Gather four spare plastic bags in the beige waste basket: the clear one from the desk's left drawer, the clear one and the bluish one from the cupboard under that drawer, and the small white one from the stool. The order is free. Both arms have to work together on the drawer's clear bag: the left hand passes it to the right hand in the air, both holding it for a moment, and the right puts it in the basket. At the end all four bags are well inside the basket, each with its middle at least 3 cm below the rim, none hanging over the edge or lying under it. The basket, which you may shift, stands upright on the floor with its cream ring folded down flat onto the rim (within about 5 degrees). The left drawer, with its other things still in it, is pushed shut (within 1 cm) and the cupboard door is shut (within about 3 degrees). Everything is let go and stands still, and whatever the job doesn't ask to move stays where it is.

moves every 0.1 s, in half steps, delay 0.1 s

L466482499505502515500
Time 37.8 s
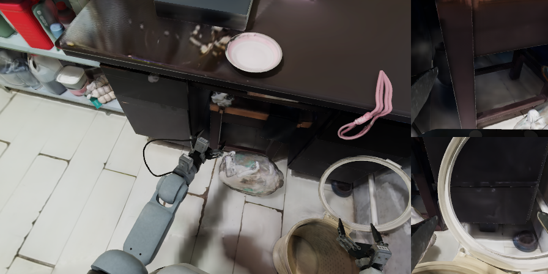C561 R628706282516528595599499484102e574674131 L513706365550525583586499449102e433699223

L434464500511506530500
L418448502515506535500e400460519
L419448499514506533500e402452516
L420450497514506533500
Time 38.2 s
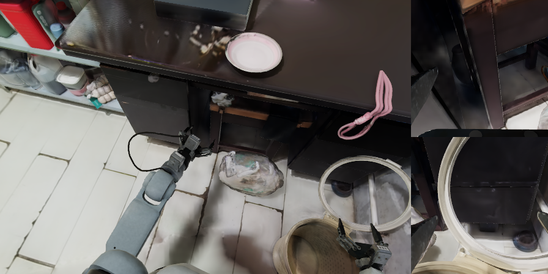C561 R628706282516528595599499484102e574674131 L500699365547530583582519446102e420694225

L420450497515506535500
L421452499513506536500
L420452501513506536500
L420452503515506535500
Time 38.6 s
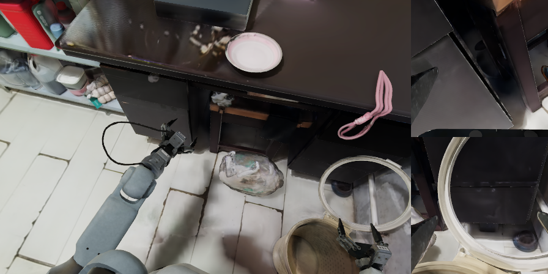C561 R628706282516528595599499484102e574674131 L482689365543534584570546446102e402681227

L421452505515506535500
L420454507513506536500
L421452511513506536500
L422452513515504535500
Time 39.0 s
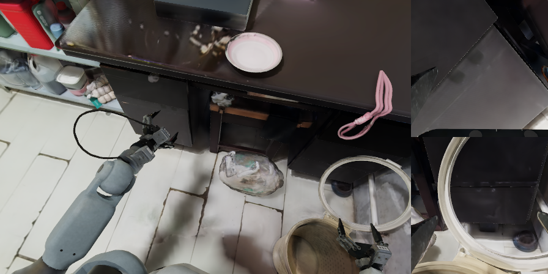C561 R628706282516528595599499484102e574674131 L467681367538536585555565448102e391669227

L421452516515504535500
L423454517513506536500e468444494
L418454521513506536500
L417458523513504536500
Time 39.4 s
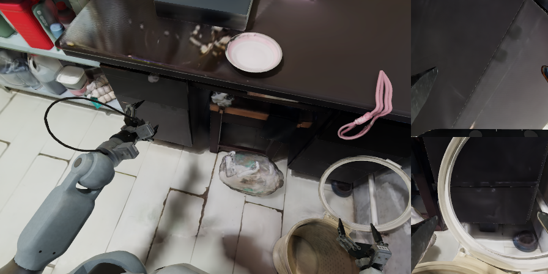C561 R628706282516528595599499484102e574674131 L453671370534536587534582453102e384659226

L417458523513502536500
L420456524513504536500
L420454524513504536500
L418456525512504534500
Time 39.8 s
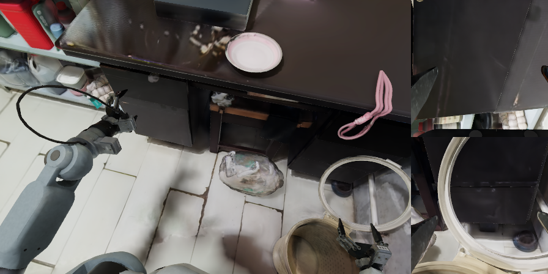C561 R628706282516528595599499484102e574674131 L437662374528535589509592461102e381652225

L420456524512504534500
L448474516507502521500
L481492507
hold
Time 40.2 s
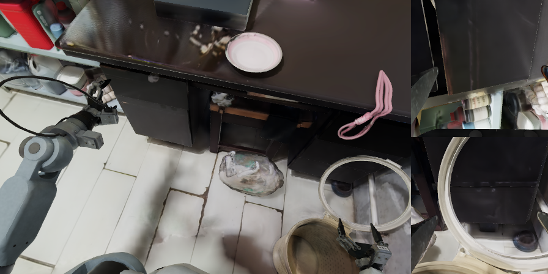C561 R628706282516528595599499484102e574674131 L425655378524534591491594467102e379648225

hold
hold
L504502518498500501500
L509502537496500501500
L510500547
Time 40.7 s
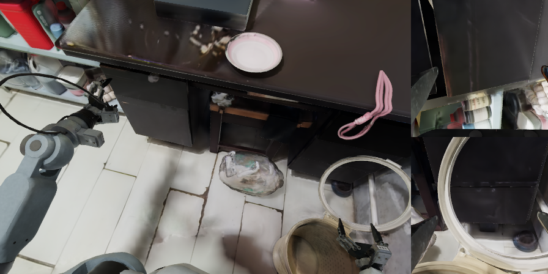C561 R628706282516528595599499484102e574674131 L426655381524535591490594466102e378646229

L510500547496498499500
L510502545
L512498547497500499500
L506504536492500501500
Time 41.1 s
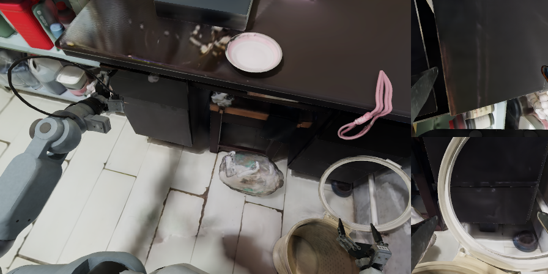C561 R628706282516528595599499484102e574674131 L428655391523538590491593464102e376641240

L503506527488500502500
L500508519486498503500
L498510513487498505500
L499510504492500503500
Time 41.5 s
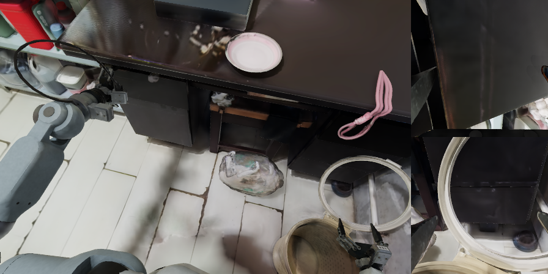C561 R628706282516528595599499484102e574674131 L429657395522546586488589455102e376637248

L497512499
L496512489
L493512481
L489512464
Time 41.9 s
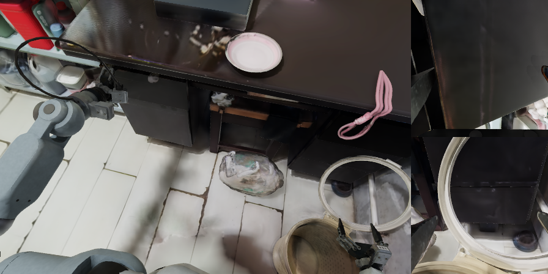C561 R628706282516528595599499484102e574674131 L429657394522546586488589455102e376637248

L486512450
L485510440
L483510436
L481512430
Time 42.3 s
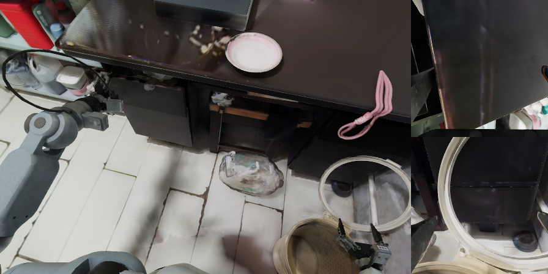C561 R628706282516528595599499484102e574674131 L426657383522546586488589456102e377643236

L480512426
L481512422
L480512420
L480512420e531534419
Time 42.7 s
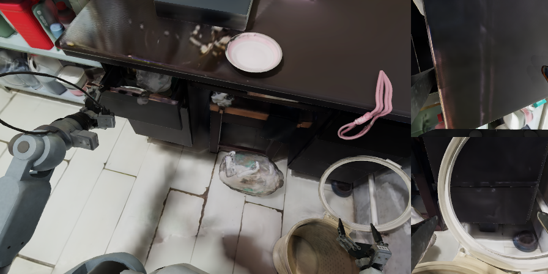C561 R628706282516528595599499484102e574674131 L423657371522546586488589456102e380649223

L480512420e536532421
L481512424
L482512426
L481512430
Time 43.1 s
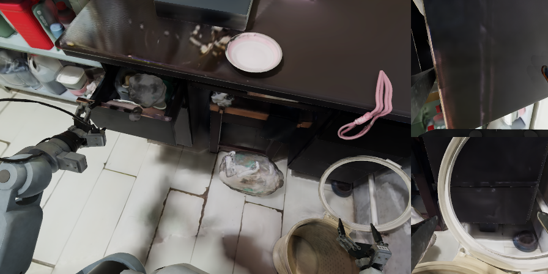C561 R628706282516528595599499484102e574674131 L419657356522545586488589456102e387654208

L483512434
L485512441
L488512447
L490512459
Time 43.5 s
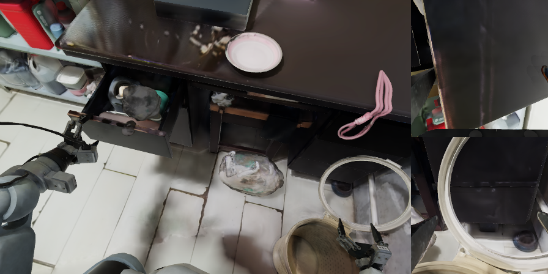C561 R628706282516528595599499484102e574674131 L416657344522545586488589456102e394656196

L492512467
L496492482
L500472494
L497444486
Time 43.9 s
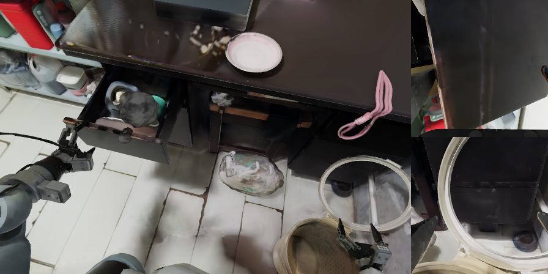C561 R628706282516528595599499484102e574674131 L415656339522547585489588454102e397655191

L492424473
L493414479497504499500
L499410490495510498500
L501412508490514495500
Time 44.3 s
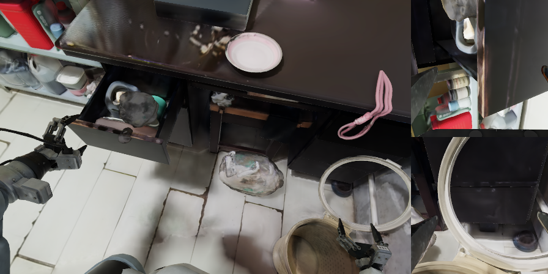C561 R628706282516528595599499484102e574674131 L415640334527550582488587452102e390648197

L505416520485518493500
L518438532483524493500
L529458539483524493500e450414581
L543484542481526494500e462414577
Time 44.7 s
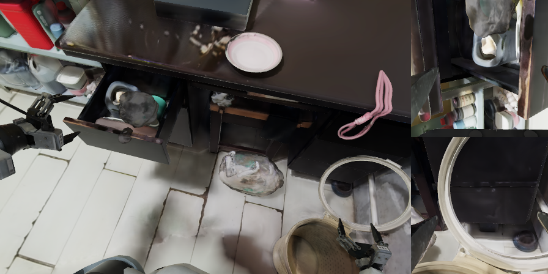C561 R628706282516528595599499484102e574674131 L420628339541556572484582445102e380637212

L546500545480528499500
L550504546480528497500
L550498546482528496500e487450600
L550500546483528495500e495454604
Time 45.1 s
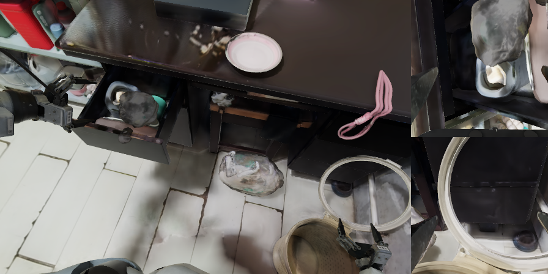C561 R628706282516528595599499484102e574674131 L431627347556564553473574438102e374624231

L550502546482526496500
L527500529489514498500
L505496513
L494496502
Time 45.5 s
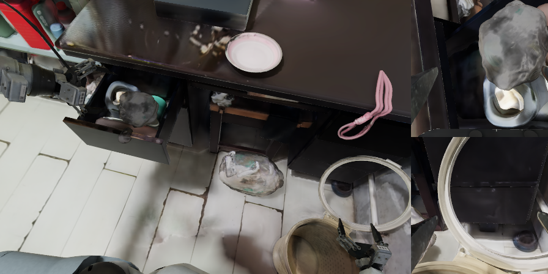C561 R628706282516528595599499484102e574674131 L439628354563568537465568436102e374619249

hold
hold
L499518504498508494500
L500538511494516489500
L498554518492518488500
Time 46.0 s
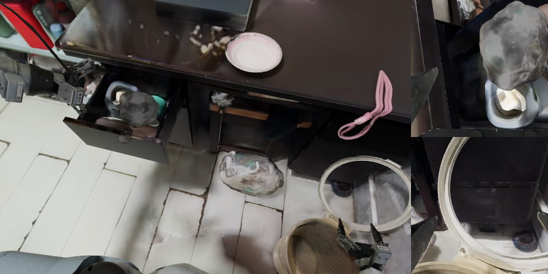C561 R628706282516528595599499484102e574674131 L439629354567566535464569437102e374619249

L498554518492518488500
L495554517492518488500
L496554518492518488500
L503552516492516490500
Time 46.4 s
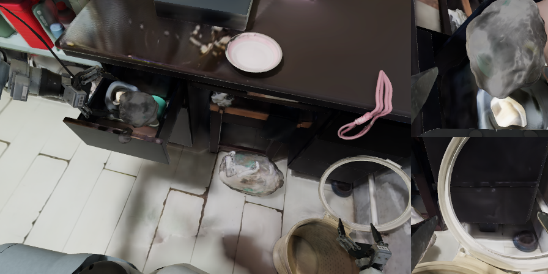C561 R628706282516528595599499484102e574673131 L440639357577561521461570440102e375618255

L508550512493512492500
R475474507504490488500 L520536501495506498500
R452450513509482478500 L528526494
R438438518512478474500 L535514490
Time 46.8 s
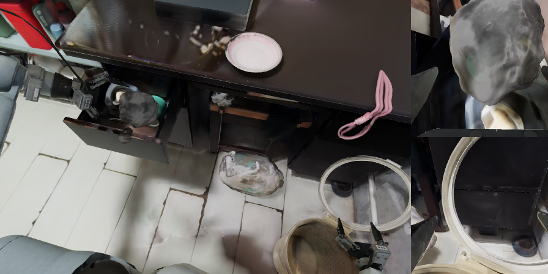C561 R626703283513525596599493488102e575673131 L442647359581558513460569440102e376617261

R438440516512476474500 L531516487
R438440516511476473500 L528514488e499512496
R440440515511478473500 L526514489e499512498
R438438516512478474500 L526508491
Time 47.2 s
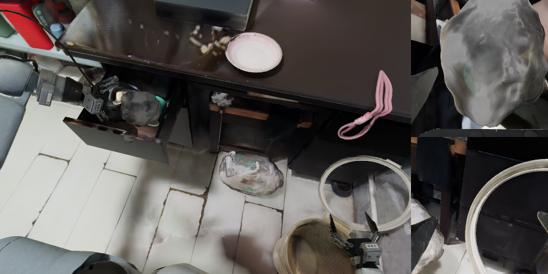C561 R612689287499513599596471505102e578670129 L449650357580558513460569440102e376618260

R438440516510476475500 L524508491
R438440516511476473500 L515506495
R440436517511478473500 L507504495
R440436517511478473500 L501502497500502500460
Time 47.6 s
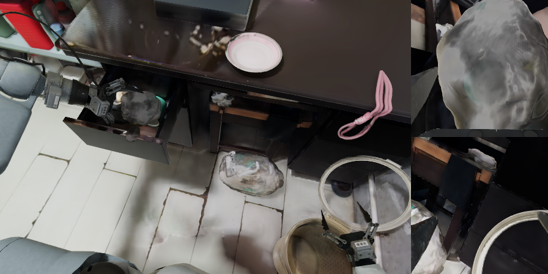C561 R601679289487508599588455516102e582668130 L452650356581558513460569440102e376619259

R438434518513476472500 L501502497500502500460
R438436518513476472500 L502502499499500498460
R440438517513478472500 L502500499499500498460
R438440516511478473500 L496484501500500500460
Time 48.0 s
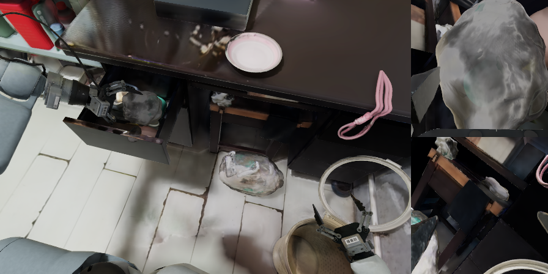C561 R589666293472504596574437524102e590668133 L452651356581558512460569440092e376619259

R435440515512476474500 L491468503500500500460
R435440515514476474500 L489450504
R438446516513476472500 L488444502
R435446515513476472500 L495434498
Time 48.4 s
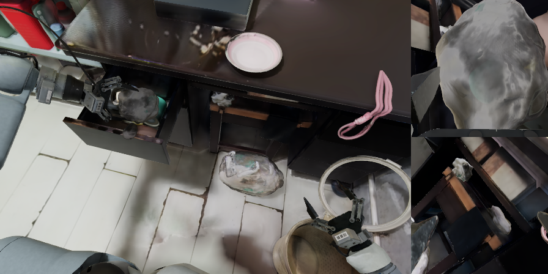C561 R576655296457503590556422529102e601667139 L450645356580558512459568440092e376619260

R435446515513478472500 L501428491499498498490
R434448513513478472500 L528430477494496496490
R434450513511476473500 L549442465490496495490
R434452513511476473500 L574458450487496494490
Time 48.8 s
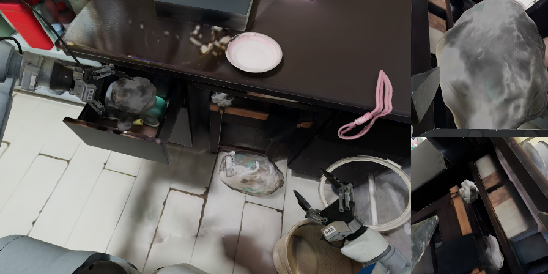C561 R562644299442506581531410529102e617663152 L454630352581557511463566435092e376618260

R436452512513476472500 L585468446487496492490
R434454511513476472500 L596490442489496493490
R436456512513478472500 L600506441490496495490
R437456514513478472500 L602516436488498496490
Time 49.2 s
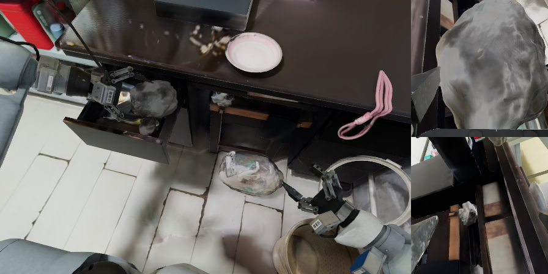C561 R550636301432511572511404525102e629658166 L469626343584553511470563428092e375618258

R437454514513478472500 L603516438487498494490
R437450514513476472500 L602516436485498495490
R437450514513476472500 L602518436486498496490
R438450516516478473500 L602516436488498496490
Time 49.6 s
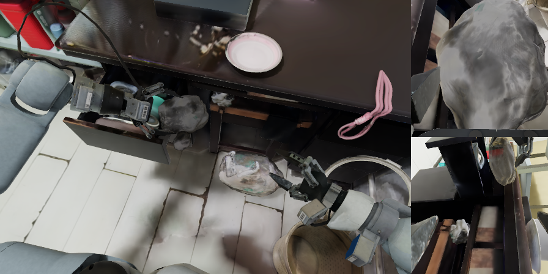C561 R536627304423522560485403517102e634658193 L492629331586550510477556420092e375618256

R438450516516478473500 L604516435487498494490e506510523
R463470509509486484500 L561512457492500496490e504510518
R489486506502496495500 L522504477
hold
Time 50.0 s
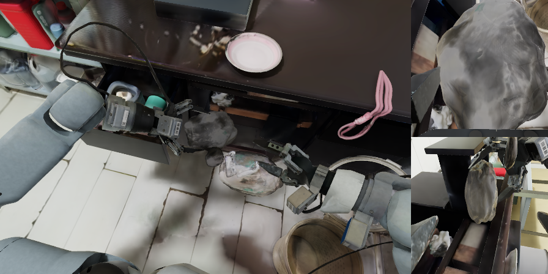C561 R528621306421528554472404508102e634657212 L505631323587549508478552417092e376619259

hold
hold
hold
R475508520498504501500
R450516539497508499500
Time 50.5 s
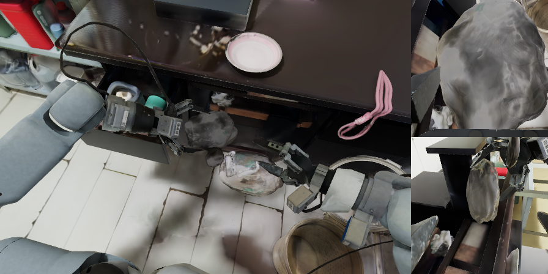C561 R527622308422528556473404509102e633657216 L505631323587549508479552417092e376619259

R434522541495506498500
R433522539495506498500
R441520538497506497500
R446520534
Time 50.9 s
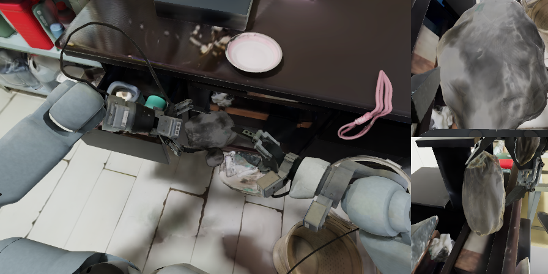C561 R515625316425530559472405513102e627659228 L505631323587549508479552417092e376619259

R456518531497502499500
R463516528
R468514524
R471514525
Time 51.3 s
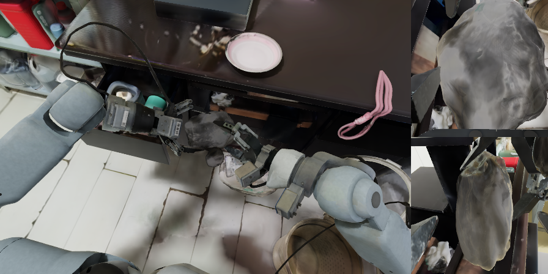C561 R506629322426532559471405515102e621660238 L505631323587549508479552417092e376619259

R482508515
R496502506
R501498502502500499460
R501498502502500499460
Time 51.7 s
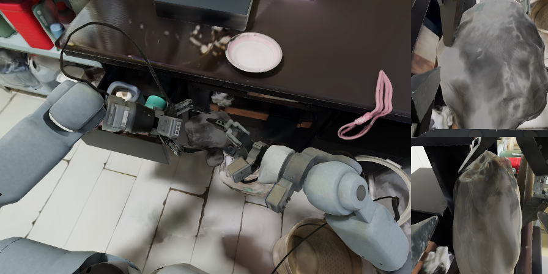C561 R504630324426532559471405515097e619661241 L505631323587549508479552417092e376619259

R503498501500500500460
R503498501500500500460
R500498500500500500468
R500498500500500500470
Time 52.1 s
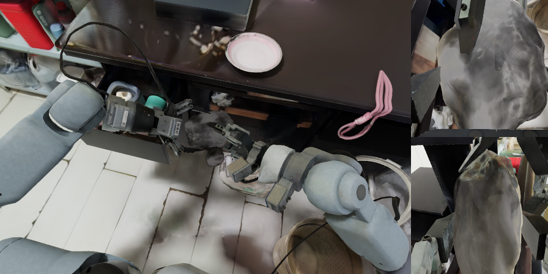C561 R504630324426532559471405515060e619661241 L505631323587548508479552417092e376619259

R500500500500500500470
R500500500500500500470
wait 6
L500500500500500500514
L500500500500500500511
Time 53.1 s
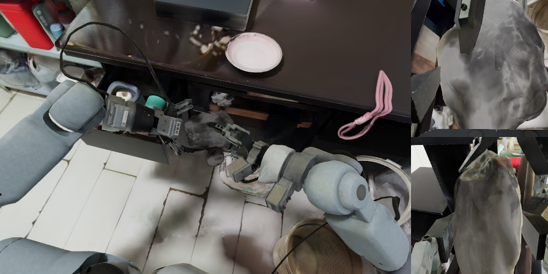C561 R504630324426532559471405515060e619661241 L505631323587548508479552417092e376619259

L500500500500500500509
hold
hold
hold
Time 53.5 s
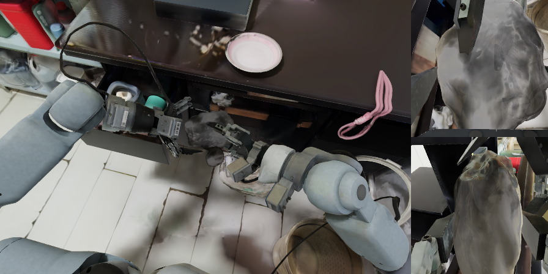C561 R504630324426532559471405515060e620661241 L505631323587548508479552417101e375619258

hold
L474486499
L446470496
L423466500498490501494
L415470501496482499494
R541516490496502495490 L413486495493472498484
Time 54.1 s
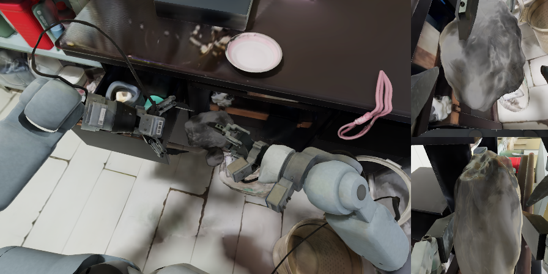C561 R504630324426532559471405515060e620661240 L494627321586549509481550415099e374621249

R584532481490504491490 L413498493490466497487
R605538479488506490490 L416506485489466498480
R603536478488504490490 L416508485489466500487
R602536476488504490490 L416506485489464500480e519526400
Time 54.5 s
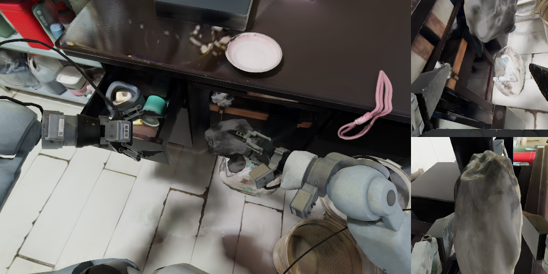C561 R519636320429541558466409522060e627659229 L476627320583550526503543410079e374624227

R605538479490506489490 L418506485489464498486e523522405
R605540479488506490490 L417506487489466498480
R603540478488506490490 L417508487487466500487
R605538479487506488490 L414522492489466500477
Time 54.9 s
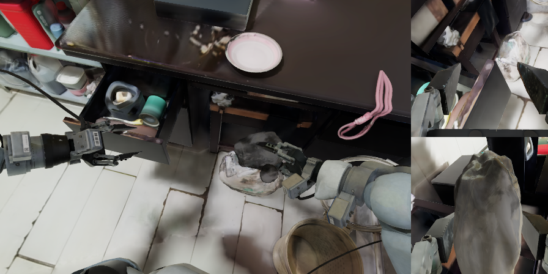C561 R540644315434551556459414530060e635655214 L458629317575552541526534410057e379627208

R605540478487506488490 L414538497491470499482e538484416
R603542474487506488490 L432564505493482498475e528484441
R599546467485506488490e522454424 L448578514494490500484
R594550460485506488490e519448423 L460586519496496499478
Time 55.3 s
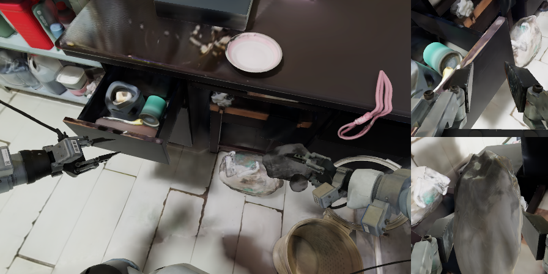C561 R561652309441561553453421539060e639649199 L444638317567554551541530414029e385626194

R590554455485506486490 L462586520497498499485
R581558448482506485490 L466580525499498498486
R577560441482506485490 L468572530499498498493
R568562433482506485490 L481548536499498498492
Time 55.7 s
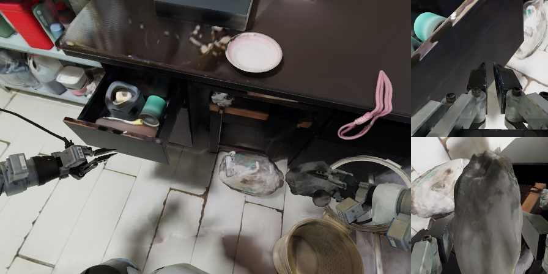C561 R579662300450572548447431549060e641640184 L437655321566555551542529414007e385627194

R560566430481506483490 L489528542
R547566424481506483490 L496514544
R543568419479506484490 L497510546
R540570416479504484490 L502508554504490492500
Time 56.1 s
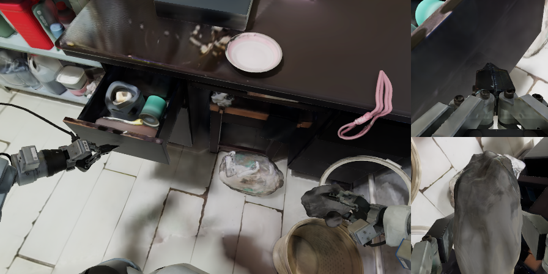C561 R592676284463584539442446561060e640626168 L436660330567554551542529414000e382629201

R540572416479504484490 L507508561507480485500
R539572414479504484490 L510508564512476479500
R537570414479504484490 L517506560513476476500
R537570413479506484490 L518508557510474475500e511558502
